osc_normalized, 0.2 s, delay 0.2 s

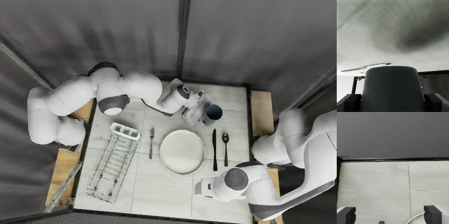R -256 -225 253, -17 -1 -99, -1 100 -1, 75. L 152 -208 64, -53 -77 -35, 83 -56 -1, 70. Camera -266 -5 1234, 34 2 -94, 9 -100 2

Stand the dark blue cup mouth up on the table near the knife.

[0.000, 0.000, 0.000, 0.000, 0.000, 0.000, -1.00, 0.002, -0.002, -0.036, -0.003, -0.002, -0.004, 0.23]
